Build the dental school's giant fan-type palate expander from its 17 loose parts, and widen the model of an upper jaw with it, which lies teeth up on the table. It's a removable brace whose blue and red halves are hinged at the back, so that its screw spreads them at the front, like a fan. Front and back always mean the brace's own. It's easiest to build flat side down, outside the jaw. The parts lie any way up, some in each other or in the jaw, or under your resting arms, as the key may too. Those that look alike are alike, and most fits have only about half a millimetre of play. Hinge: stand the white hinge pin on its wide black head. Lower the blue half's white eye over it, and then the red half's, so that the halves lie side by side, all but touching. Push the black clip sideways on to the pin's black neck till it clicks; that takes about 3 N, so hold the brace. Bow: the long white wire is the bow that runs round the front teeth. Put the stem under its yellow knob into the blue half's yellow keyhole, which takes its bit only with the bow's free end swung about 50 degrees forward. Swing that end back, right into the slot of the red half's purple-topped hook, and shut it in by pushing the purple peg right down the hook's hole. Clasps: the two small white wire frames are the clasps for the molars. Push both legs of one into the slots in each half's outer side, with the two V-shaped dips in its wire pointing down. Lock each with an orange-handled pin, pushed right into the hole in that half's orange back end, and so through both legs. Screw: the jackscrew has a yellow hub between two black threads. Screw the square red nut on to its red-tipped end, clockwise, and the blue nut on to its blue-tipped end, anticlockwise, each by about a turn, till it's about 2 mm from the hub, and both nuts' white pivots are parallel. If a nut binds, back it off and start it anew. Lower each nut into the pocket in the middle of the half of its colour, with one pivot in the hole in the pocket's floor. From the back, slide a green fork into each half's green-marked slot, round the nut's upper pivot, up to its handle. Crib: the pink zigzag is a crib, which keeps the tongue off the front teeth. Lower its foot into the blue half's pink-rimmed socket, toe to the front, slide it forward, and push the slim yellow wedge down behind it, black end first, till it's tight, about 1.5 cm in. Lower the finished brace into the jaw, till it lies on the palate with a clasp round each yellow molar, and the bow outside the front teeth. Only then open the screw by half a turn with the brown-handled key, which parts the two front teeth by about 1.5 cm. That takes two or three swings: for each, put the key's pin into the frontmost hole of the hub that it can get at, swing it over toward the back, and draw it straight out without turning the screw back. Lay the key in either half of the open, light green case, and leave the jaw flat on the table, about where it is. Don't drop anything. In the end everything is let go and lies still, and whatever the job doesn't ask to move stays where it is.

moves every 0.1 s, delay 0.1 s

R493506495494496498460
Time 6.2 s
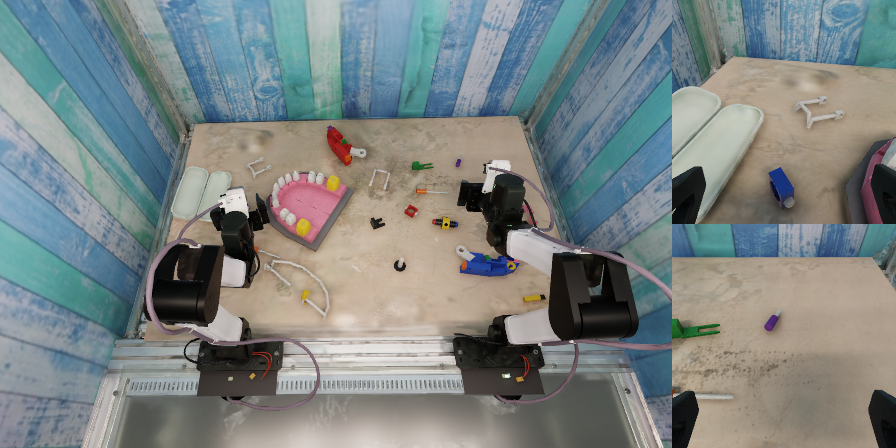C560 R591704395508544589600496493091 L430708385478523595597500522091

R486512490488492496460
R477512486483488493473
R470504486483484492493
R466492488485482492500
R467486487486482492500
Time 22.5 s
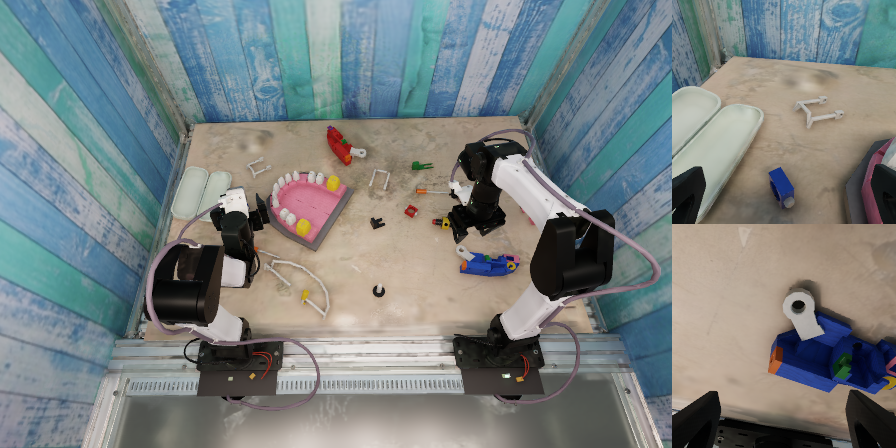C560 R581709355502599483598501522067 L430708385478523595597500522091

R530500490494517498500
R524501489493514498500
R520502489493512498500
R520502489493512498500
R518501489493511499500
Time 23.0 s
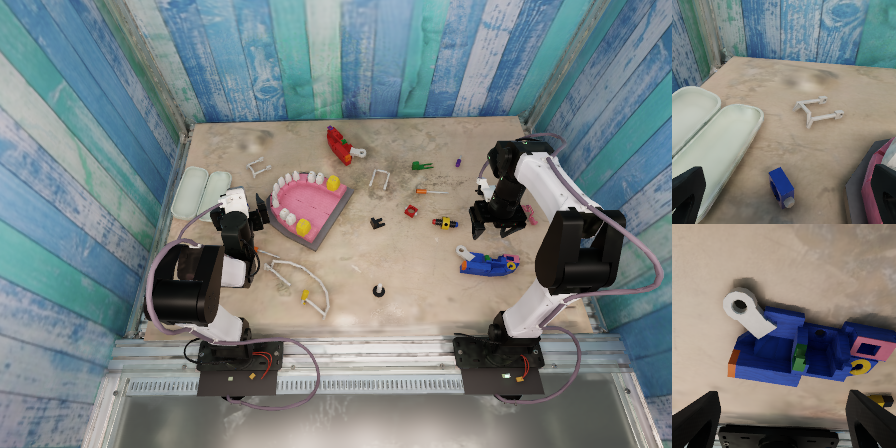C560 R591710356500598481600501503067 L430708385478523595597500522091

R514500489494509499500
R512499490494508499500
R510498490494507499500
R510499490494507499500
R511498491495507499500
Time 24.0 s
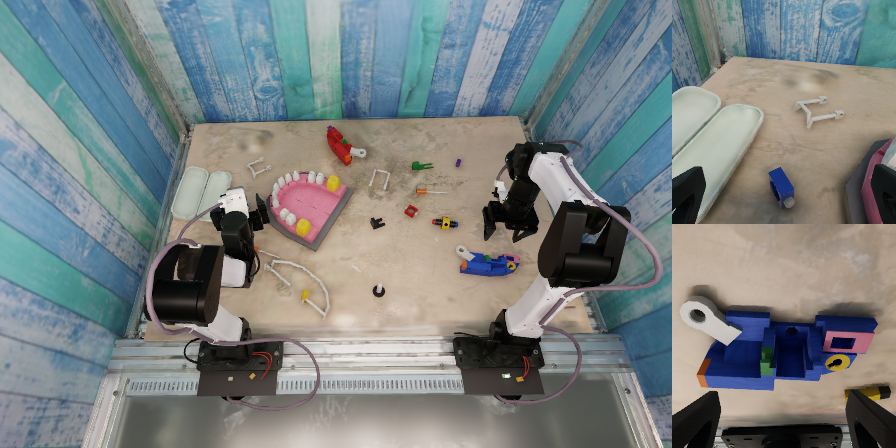C560 R597713355497597477600501490067 L430708385478523595597500522091

R502495492496502500500
R502495492496502500500
R502495492497502499500
R501496493497501499500
R500498495
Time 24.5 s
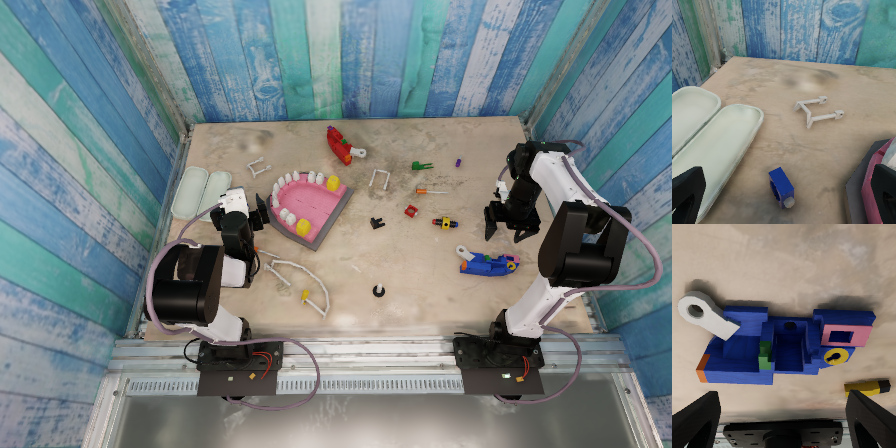C560 R598712354497597475599500489067 L430708385478523595597500522091

R501498497
hold
hold
hold
hold
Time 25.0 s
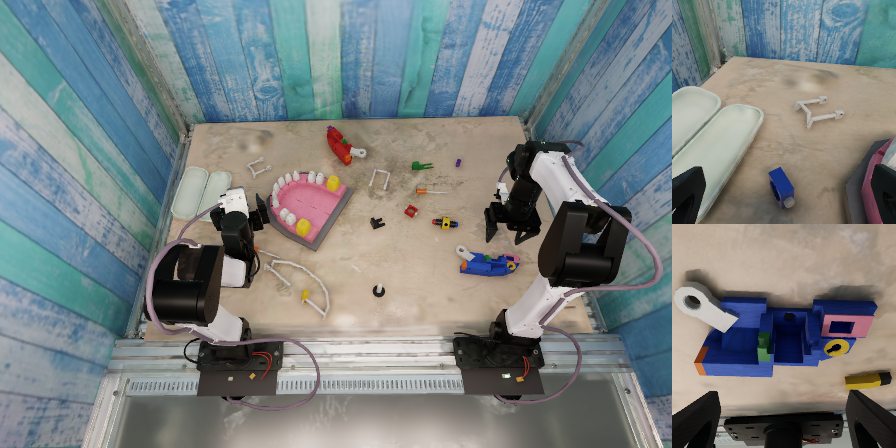C560 R598711353497596473599500489067 L430708385478523595597500522091

hold
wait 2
R501508499502502500500
R502517497504504499500
R501526494504504499500
R501529494504503499500
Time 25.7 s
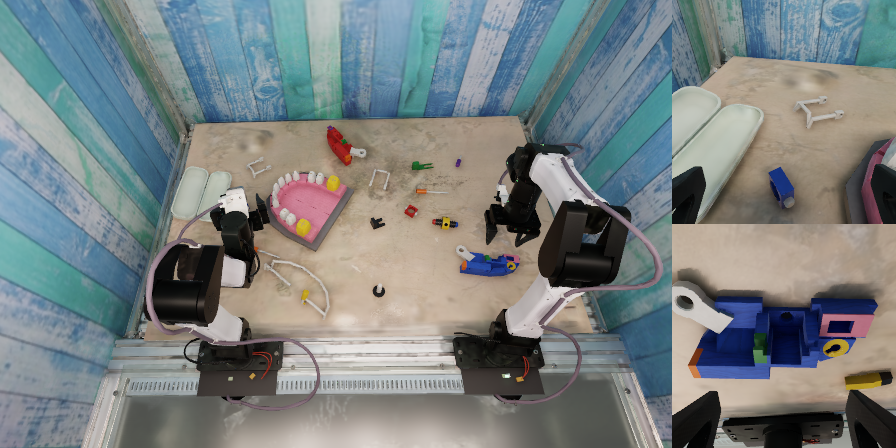C560 R598715350497596471599499487067 L430708385478523595597500522091

R501519501506502499500
R502516504507501499500
R501515503507500499500
R501513502506500499500
R501512502506500499500
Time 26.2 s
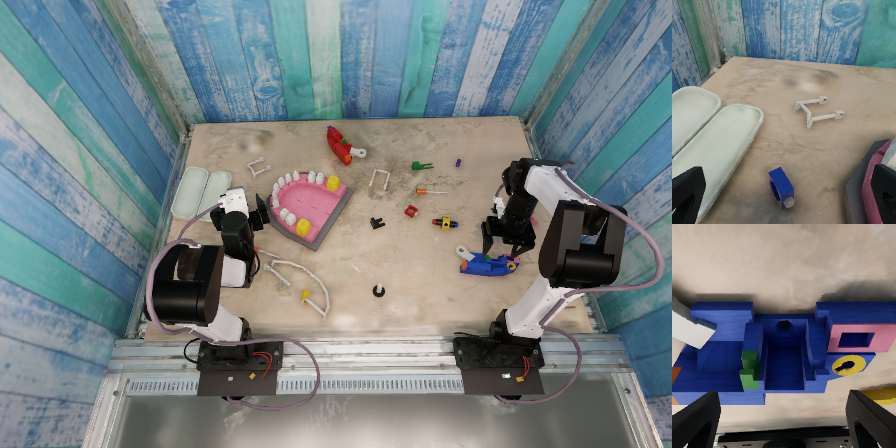C560 R598722348497595470599499486067 L430708385478523595597500522091

R501510504506500499500
R501511502505500499500
R501509502505500499500
R500509501505500499500
R500510499504500500500
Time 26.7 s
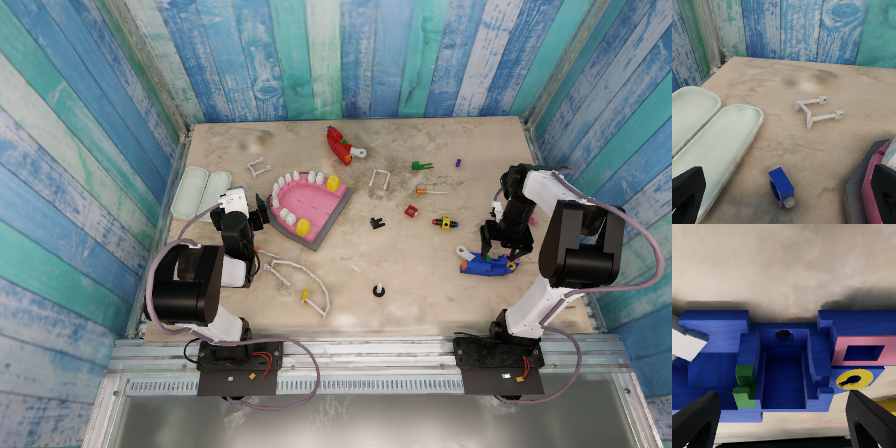C560 R598725348497596471599498486067 L430708385478523595597500522091

R500510498503500500500
R500508499504500500500
R500506501504500500500
R500505502504500500500
R500503503504500500500
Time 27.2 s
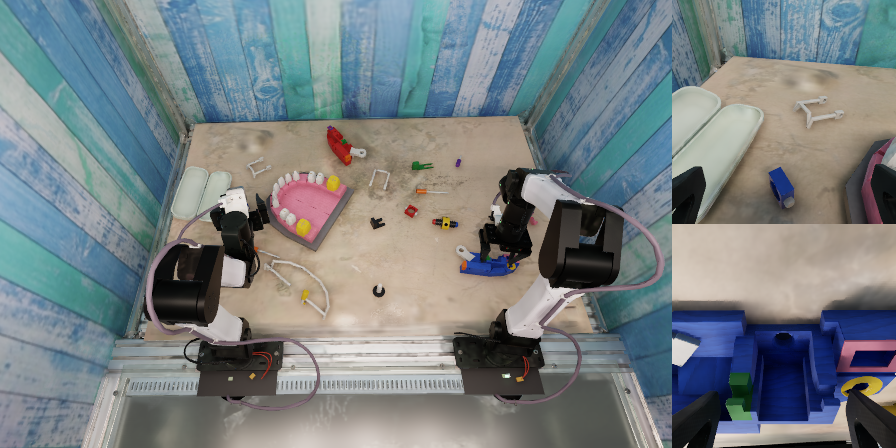C560 R598726347497596471599498486067 L430708385478523595597500522091

R500503502504500500500
R500503502504500500500
R500502502504500500500
R500501502503500500500
R500500502
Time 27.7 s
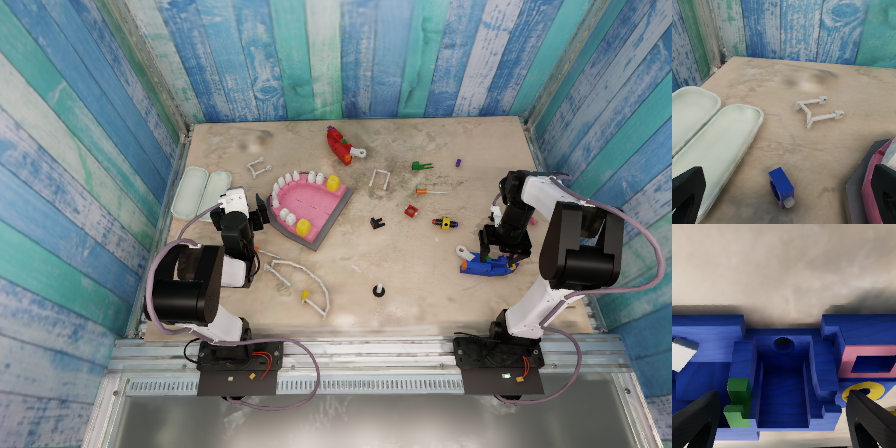C560 R598727347498596473599498486067 L430708385478523595597500522091

hold
hold
R500500499500500500460
R499500499500500500460
R500500499500500500460
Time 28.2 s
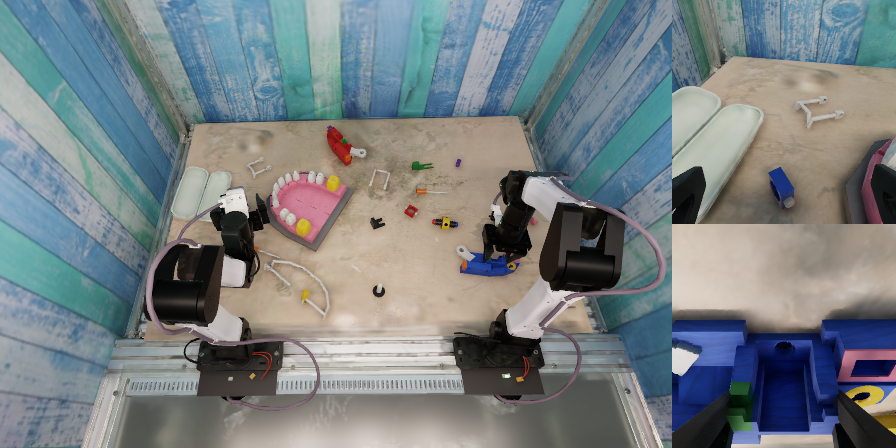C560 R598727347498597474599499485050 L430708385478523595597500522091

R500500499499500500460
R500500499499500500460
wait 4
R499489496498500501490
R499479492496499501490
R492467495496494501490 L511507493495502498469
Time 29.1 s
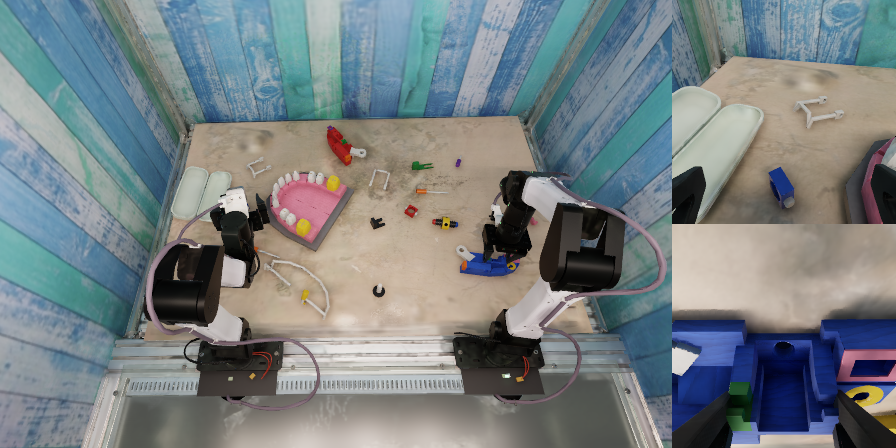C560 R598727347497596473599499485050 L430708385478523595597500522091

R486457499498488501490 L522513487491505497469
R480461502499483500490 L532513479489508496483
R476469500498480500490 L536511474489508496500
R478478497497481500490 L532512474489507496500
R480481497497482500490 L531513473488506497500
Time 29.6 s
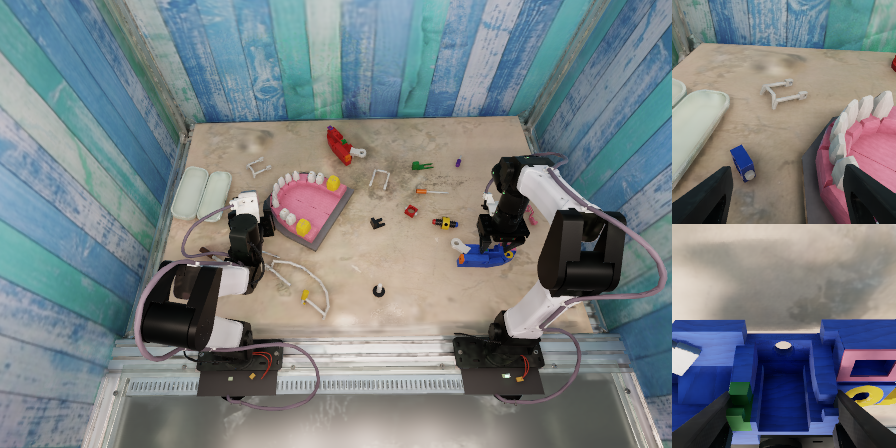C560 R591716349501597475600499501050 L443709380492530595600497509061

R481481500498482500490 L529514471488506497500
R481481501498482500490 L528513471489505498500
R480482501498482500490 L526513470490505499500
R479484500497481499490 L526513469490505500500
R480486499497482499490 L524512470491504500500
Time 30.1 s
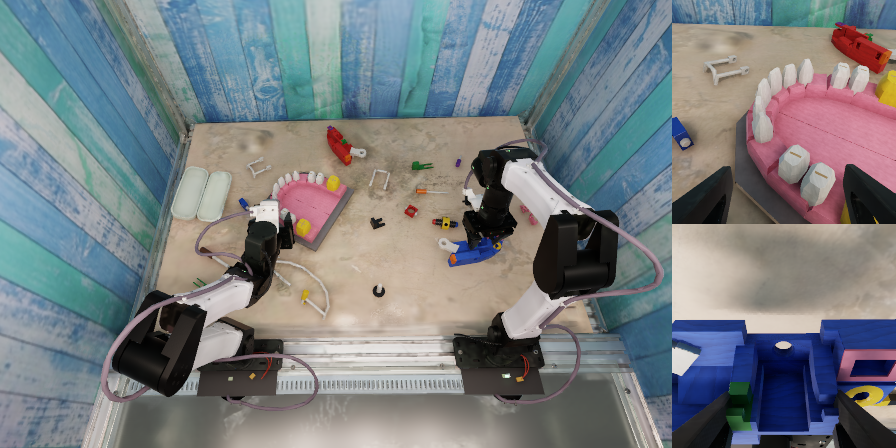C560 R583711351505597478598500522050 L459710371507539592600494495061

R479487499496481499490 L523511469492504500500
R479489499496481498490 L522511469492504501500
R480491499496482498490 L520509470493504501500
R479493499495482498490 L519509470494504502500
R479493499495482498490 L519508470495504502500
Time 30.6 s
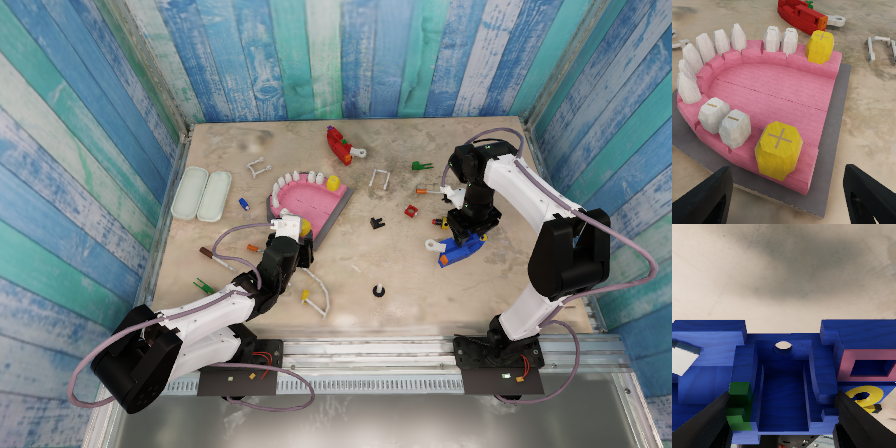C560 R574707352510598481591499542050 L474711359521545587598493481061

R479494499495482498490 L519507472496504502500
R479494498496481498490 L518506472496503502500
R479495498495481497490 L518505472497503501500
R479495498496481497490 L519503472498504501500
R478497499496481497490 L519501472499504501500
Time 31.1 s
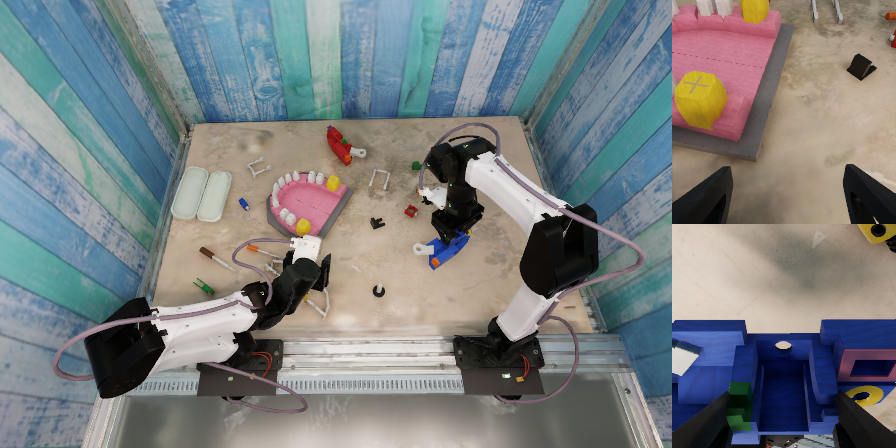C560 R564705353514598483579499561050 L486715345533550580594493466061

R478497498496482497490 L519501472499504501500
R478498498496482497490 L520501473499504501500
R478498497496482497490 L520500473500504501500
R479499496496481497490 L521498472501505501500
R478499496496481497490 L521499471501505500500
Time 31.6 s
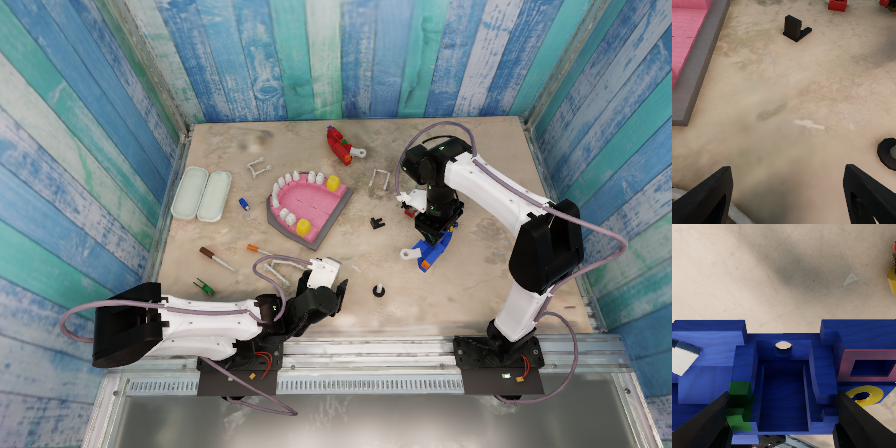C560 R555704353517598487565499576050 L497719331544554572587494451061

R486500497496486497490 L513496484
R485501497496486496490 L512499484502502500500
R483501496497485496490 L514500480502503500500
R478501496497482496490 L520503472502507501500
R472502494497478497490 L519506474502507500500
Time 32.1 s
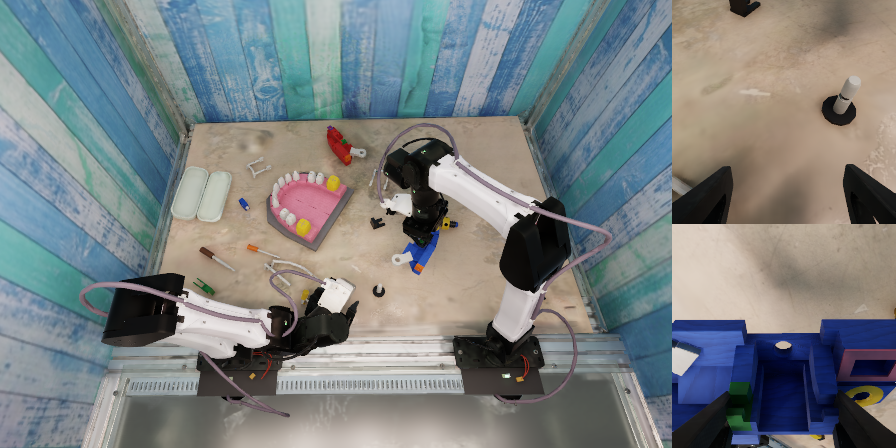C560 R547704352519598490551499586050 L503723319550557565580498440061

R471503494497477497490 L515507481503504499500
R478503495497482496490 L511502490503501497500
R481504496497484496490 L507496497503498496500
R483504497498486496490 L505491503502496495500
R484504497498486496490 L503492504502496496500
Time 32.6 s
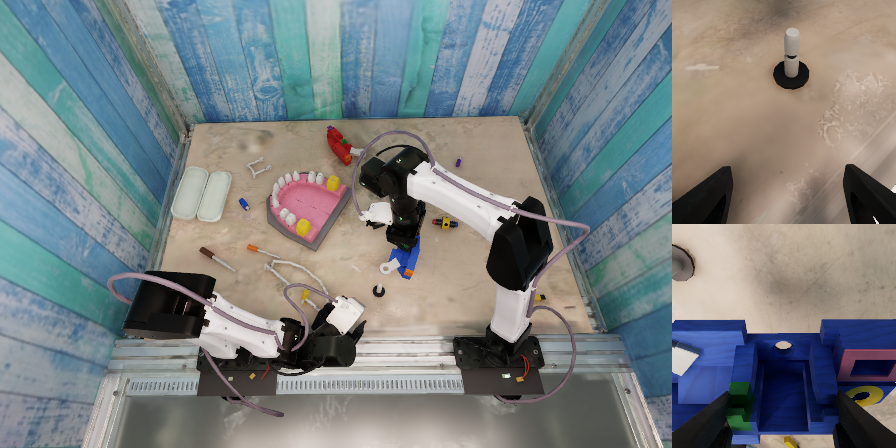C560 R537705350521598494532499595050 L506727313553558562576500435061

R485504496498487497490 L503493504502497497500
R489504497498490497490 L502493504502497497500
R493506498498493497490 L502493503502497498500
R494508499498494497490 L502495502502498498500
R493510499498495496490 L502496501
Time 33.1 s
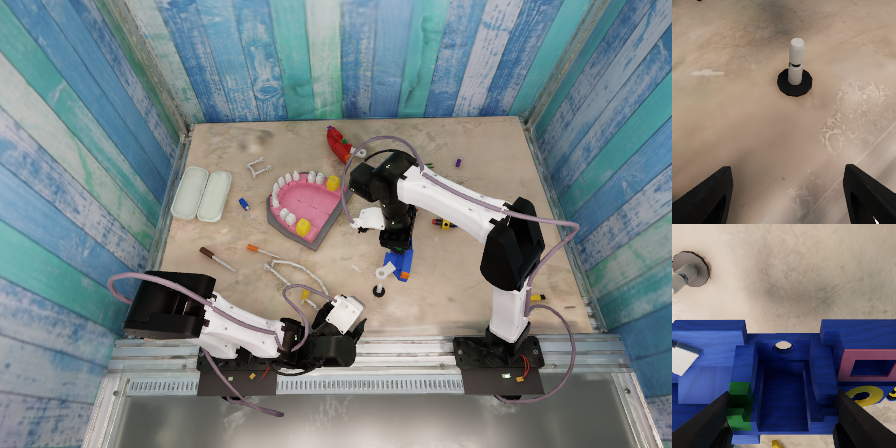C560 R534705349521598495524500597050 L507725314553555564577499437061

R493513498498495496490
R492514498499495497490
R494512499499495498490
R495511500499496498490
R496510500499496497490
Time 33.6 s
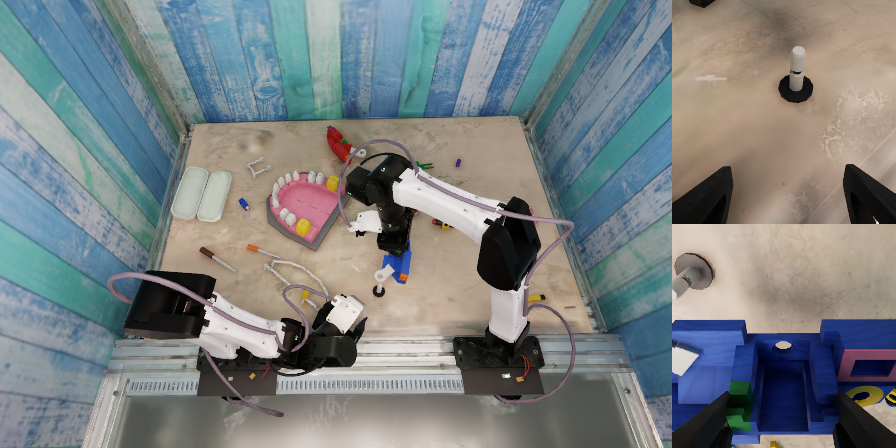C560 R533707348523597495522500598050 L507725314553554565578499437061

R496509500499497497490
R496509500499497498490
R496509500499497498490
R496508500499497498490
R497505501
R499502501
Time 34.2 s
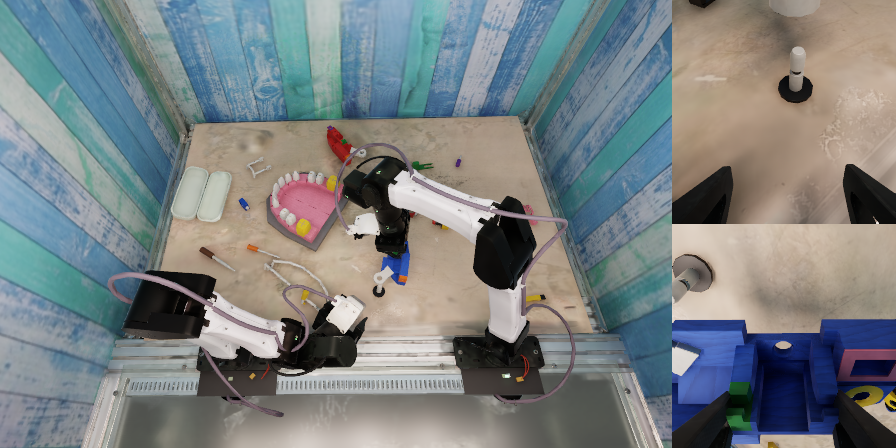C560 R532709348525597494519501598050 L507725314553554565578499437061

hold
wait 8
R500502502502500501490
R500505503
R500508503503500501490
R503509500
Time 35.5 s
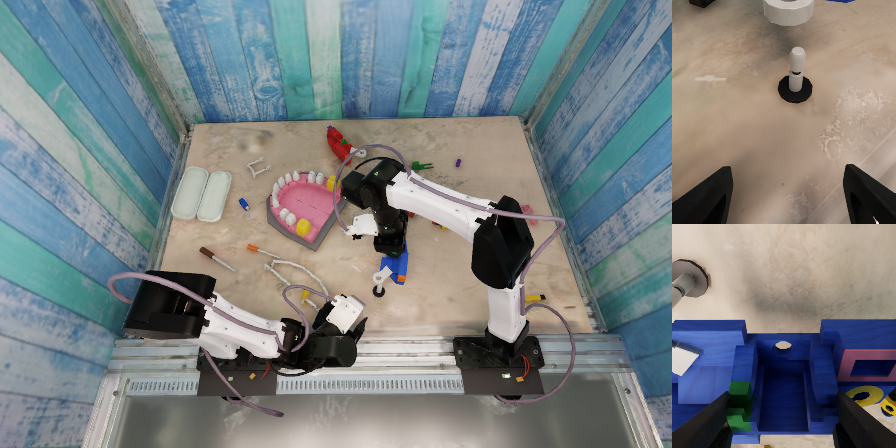C560 R531711349524597496519499598050 L507725314553554565578499437061

R505510498501500499490
R506508497
R505505497
R504502498
R502498499
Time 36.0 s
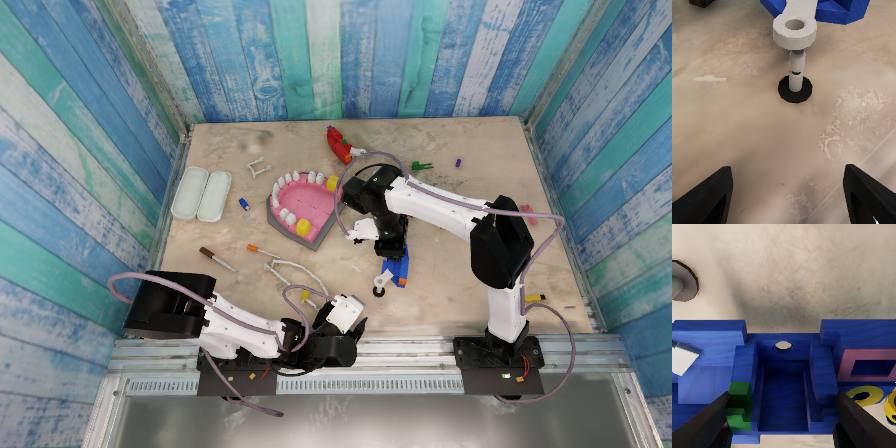C560 R533715348526596496518499598050 L507725314553554565578499437061

R502497499
R503497498
R503497498
R503496498
R501495499
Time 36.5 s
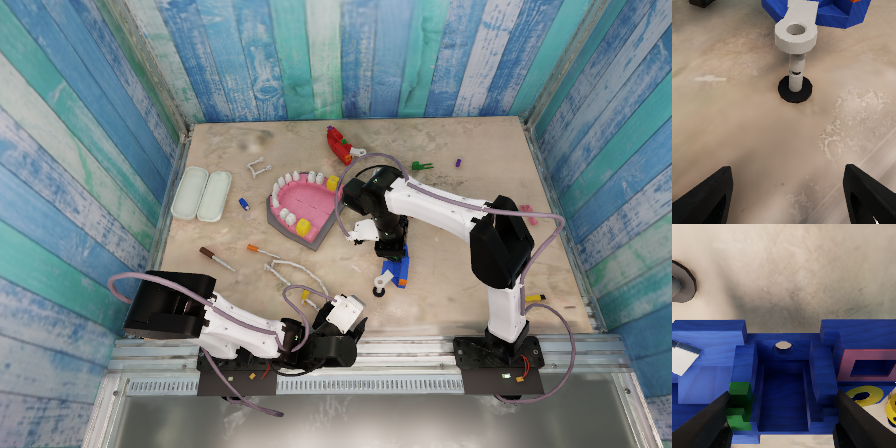C560 R533715348526596496518499598050 L507725314553554565578499437061

R501495500
R500497500
hold
hold
hold
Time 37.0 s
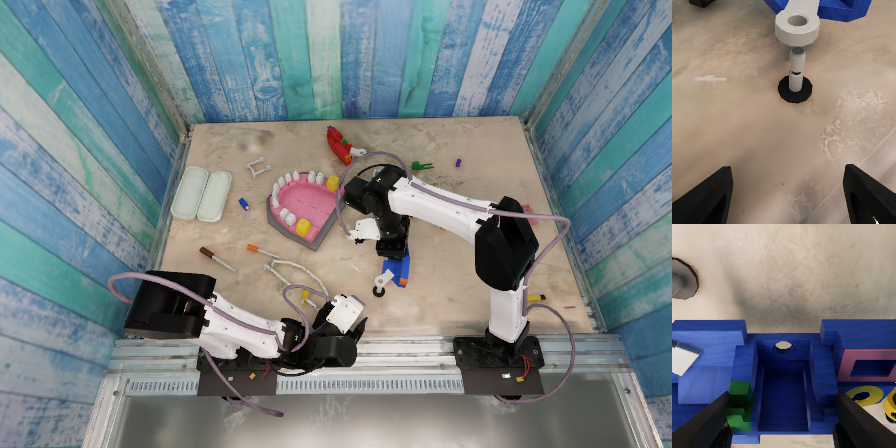C560 R533713348525597497518498598050 L507725314553554565578499437061

R501502499499501498490
R502503499
R502503499
R501503499
R501503498
R501503498
R501503498
R501503498
R501502499
R501502499
R501502499
R501502499
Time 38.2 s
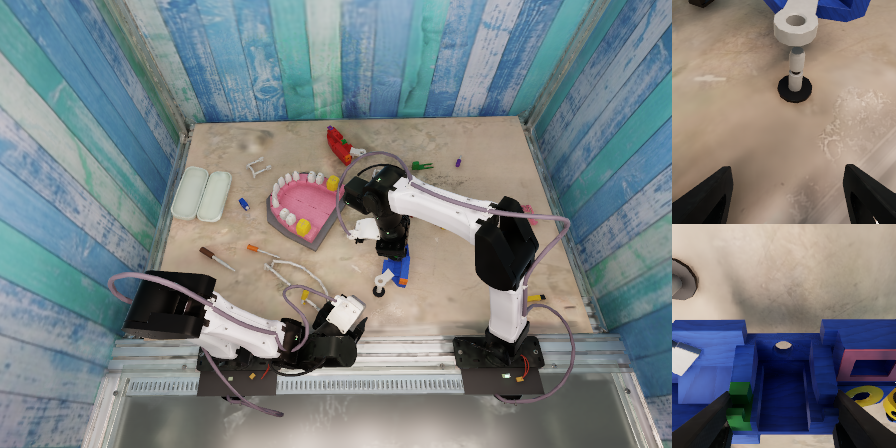C560 R533714348525597497519498598050 L507725314553554565578499437060

R501502499
R501502499
hold
hold
hold
hold
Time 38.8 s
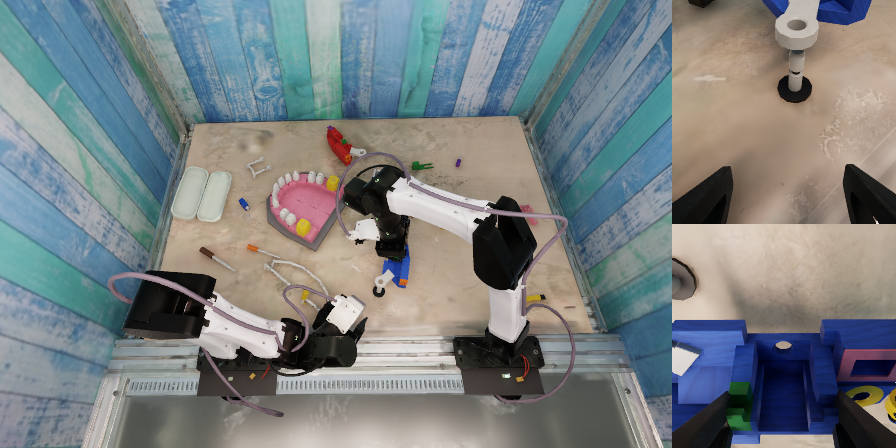C560 R533714348526596496519498598050 L507725314553554565578499437060

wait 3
R499501500
R499503499499499500490
R499503499
R500502500
hold
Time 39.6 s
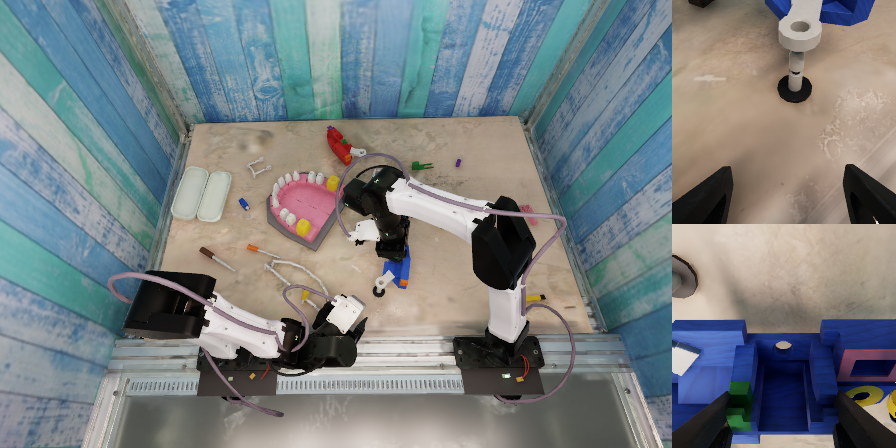C560 R534715348527596496519499598050 L507725314553554565578499437060

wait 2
R499503501500499502490
R498505501
R498506501
R498508501
R498509501
R497510502
R497510503501500503490
R497511503501500503490
